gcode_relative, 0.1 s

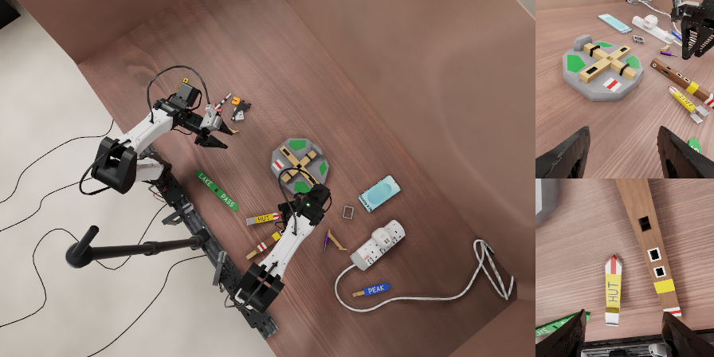R 265 -117 109, -20 15 -97, -38 -92 -6, 52. L 255 199 154, 48 -80 -37, -77 -58 26, 50. Camera 181 -132 1406, 8 12 -99, 81 -58 0

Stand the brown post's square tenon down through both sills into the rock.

T1 G91 G1 X-5.7 Y-4.2 Z-5.5 A-0.5 B0.2 C3.1 S52.3
T2 G91 G1 X0.0 Y0.0 Z0.0 A0.0 B0.0 C0.0 S49.7
